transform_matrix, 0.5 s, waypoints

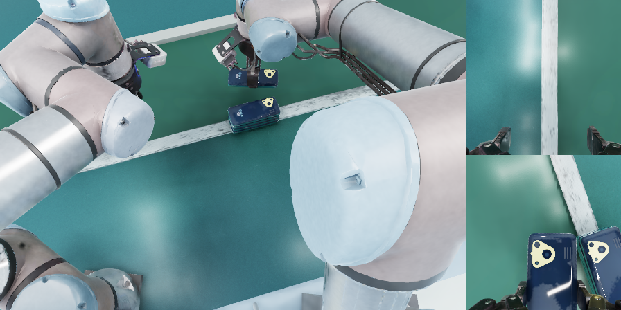R 590 11 86, -1 -1 -100, -100 -2 1, 58. L 397 250 180, 0 0 -100, 94 34 0, 87. Camera 77 -2 765, 38 6 -92, 9 -100 -3
right matrix: 0.017 -1.000 -0.006 0.590 -1.000 -0.017 -0.007 0.011 0.007 0.006 -1.000 0.086; gripper: 0.058
left matrix: -0.344 0.939 -0.005 0.397 0.939 0.344 0.004 0.250 0.005 -0.003 -1.000 0.180; gripper: 0.087

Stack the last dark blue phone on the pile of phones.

right matrix: 0.347 -0.938 -0.001 0.564 -0.938 -0.347 -0.008 0.055 0.007 0.004 -1.000 0.092; gripper: 0.040
left matrix: -0.344 0.939 -0.005 0.396 0.939 0.344 0.004 0.250 0.005 -0.003 -1.000 0.180
